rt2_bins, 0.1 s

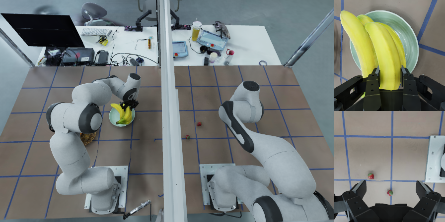R 329 -372 321, -1 -1 -100, -100 -1 1, 85. L 516 263 108, -18 28 -94, 26 -91 -32, 31. Camera -101 12 1244, 47 -3 -88, -2 -100 2

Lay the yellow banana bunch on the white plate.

0 128 128 128 128 128 128 0 128 128 128 128 128 128 236
